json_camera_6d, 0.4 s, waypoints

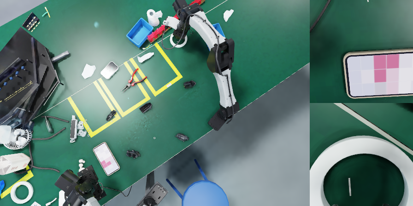R 133 -389 1035, -12 5 99, 38 -92 9, 28. L -274 357 825, -10 19 98, -49 -86 12, 97. Camera 1025, 1 -15 -99
{"right": {"position": [0.133, -0.389, 1.035], "rotation": [-0.916, -0.389, -0.096, 0.381, -0.920, 0.093], "gripper": 0.028}, "left": {"position": [-0.274, 0.357, 0.825], "rotation": [-0.866, 0.467, -0.179, -0.491, -0.862, 0.123], "gripper": 0.097}}

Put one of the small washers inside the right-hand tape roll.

{"right": {"position": [0.133, -0.389, 1.017], "rotation": [-0.913, -0.390, -0.122, 0.382, -0.921, 0.083], "gripper": 0.029}, "left": {"position": [-0.274, 0.357, 0.825], "rotation": [-0.866, 0.467, -0.179, -0.491, -0.862, 0.123], "gripper": 0.097}}
